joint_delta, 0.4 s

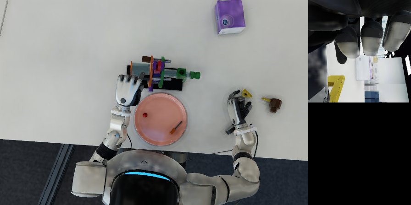R joints -8 -58 63 37 -89 55 -38, 298 -316 38, 76 -60 -25, -62 -78 0, 45, tips -16 -68 127, -15 -127 125, -1 -82 78, 13 -84 74, 29 -88 66. L joints 12 9 -25 -24 78 19 6, 301 48 129, 64 -58 -50, 66 8 75, 18, tips 22 76 131, 19 106 131, 20 80 83, 32 82 74, 44 86 63. Camera 132 -11 899, 12 2 -99, 13 -99 0

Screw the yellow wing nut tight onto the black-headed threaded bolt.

R470539488591525471440504t500500500i500500500r500500500 L500500500500500500500482t500500500m500500500
